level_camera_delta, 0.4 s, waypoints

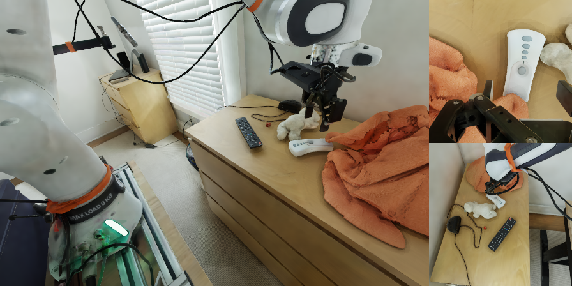R 257 311 437, 0 100 -1, -13 1 99, 75. Camera 427, -9 61 79, 99 15 0

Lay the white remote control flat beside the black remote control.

R511598509501511500501
